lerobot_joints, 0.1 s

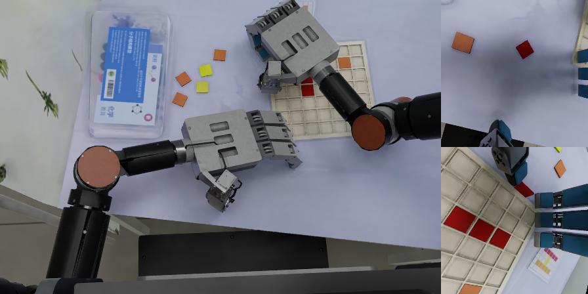R joints -40 88 141 53 -57 -60 -35, 525 -81 19, 4 0 -100, -100 4 -4, 27, tips -101 -66 136, -95 -105 132, -70 -122 129, -44 -137 125. L joints -83 -111 -76 94 -49 -66 -103, 271 -3 34, -12 15 -98, 70 -69 -19, 142, tips -105 37 147, -155 202 129, -125 219 128, -94 234 127. Camera 85 36 907, 28 -1 -96, -4 -100 0
{"right_j1.pos": -40.1, "right_j2.pos": 88.1, "right_j3.pos": 141.2, "right_j4.pos": 52.7, "right_j5.pos": -56.9, "right_j6.pos": -60.4, "right_j7.pos": -35.1, "right_grip.pos": 19, "right_thumb_x.pos": -101.0, "right_thumb_y.pos": -65.9, "right_thumb_z.pos": 135.7, "right_index_x.pos": -95.1, "right_index_y.pos": -105.1, "right_index_z.pos": 131.8, "right_middle_x.pos": -69.8, "right_middle_y.pos": -121.8, "right_middle_z.pos": 128.6, "right_ring_x.pos": -43.5, "right_ring_y.pos": -136.9, "right_ring_z.pos": 124.6, "left_j1.pos": -82.9, "left_j2.pos": -111.5, "left_j3.pos": -75.6, "left_j4.pos": 93.8, "left_j5.pos": -48.8, "left_j6.pos": -65.7, "left_j7.pos": -102.5, "left_grip.pos": 98, "left_thumb_x.pos": -104.9, "left_thumb_y.pos": 36.8, "left_thumb_z.pos": 146.9, "left_index_x.pos": -154.8, "left_index_y.pos": 201.5, "left_index_z.pos": 129.3, "left_middle_x.pos": -125.0, "left_middle_y.pos": 218.5, "left_middle_z.pos": 128.1, "left_ring_x.pos": -94.1, "left_ring_y.pos": 233.8, "left_ring_z.pos": 127.1}

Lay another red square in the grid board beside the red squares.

{"right_j1.pos": -40.1, "right_j2.pos": 88.0, "right_j3.pos": 141.3, "right_j4.pos": 52.9, "right_j5.pos": -56.7, "right_j6.pos": -60.0, "right_j7.pos": -35.1, "right_grip.pos": 8, "right_thumb_x.pos": -100.5, "right_thumb_y.pos": -69.1, "right_thumb_z.pos": 133.5, "right_index_x.pos": -89.9, "right_index_y.pos": -97.2, "right_index_z.pos": 126.2, "right_middle_x.pos": -60.5, "right_middle_y.pos": -106.3, "right_middle_z.pos": 116.3, "right_ring_x.pos": -34.9, "right_ring_y.pos": -121.1, "right_ring_z.pos": 111.8, "left_j1.pos": -82.9, "left_j2.pos": -111.5, "left_j3.pos": -75.6, "left_j4.pos": 93.8, "left_j5.pos": -48.8, "left_j6.pos": -65.7, "left_j7.pos": -102.5, "left_grip.pos": 98, "left_thumb_x.pos": -104.9, "left_thumb_y.pos": 36.8, "left_thumb_z.pos": 146.9, "left_index_x.pos": -154.2, "left_index_y.pos": 200.7, "left_index_z.pos": 129.9, "left_middle_x.pos": -124.6, "left_middle_y.pos": 217.9, "left_middle_z.pos": 128.4, "left_ring_x.pos": -93.6, "left_ring_y.pos": 233.0, "left_ring_z.pos": 127.6}
